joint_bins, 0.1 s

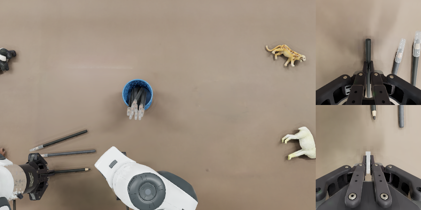R joints 14 25 41 -122 -10 154 -30, 336 130 27, -2 31 -95, 100 1 -1, 10. L joints -11 -20 -3 -166 -21 147 -87, 337 333 17, 1 -18 -98, 100 7 -1, 7. Camera 437 13 883, 12 -1 -99, -1 -100 1

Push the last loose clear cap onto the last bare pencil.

113 116 138 121 144 125 112 0 126 124 123 133 127 121 120 1
